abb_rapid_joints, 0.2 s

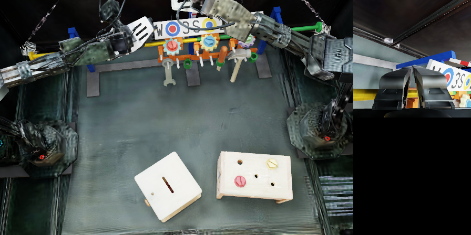R joints -20 15 -35 -43 87 62, 292 -57 379, 75 5 -66, -6 100 2, 18. L joints 23 -6 17 45 40 -114, 267 78 270, 68 -45 -58, 8 -75 66, 0. Camera -309 23 1003, 37 -1 -93, -6 -100 -2
T_ROB_R: MoveAbsJ [-19.5,14.7,-34.8,-43.5,86.6,62.1], vmax, fine, tool0;
T_ROB_R: g_MoveTo 17.7;
T_ROB_L: MoveAbsJ [22.9,-6.5,17.0,45.4,39.6,-113.8], vmax, fine, tool0;
T_ROB_L: g_MoveTo 0.0;

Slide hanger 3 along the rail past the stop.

T_ROB_R: MoveAbsJ [-19.1,14.7,-34.8,-43.5,86.6,62.4], vmax, fine, tool0;
T_ROB_R: g_MoveTo 0.0;
T_ROB_L: MoveAbsJ [18.7,-1.6,12.3,55.0,40.8,-126.3], vmax, fine, tool0;
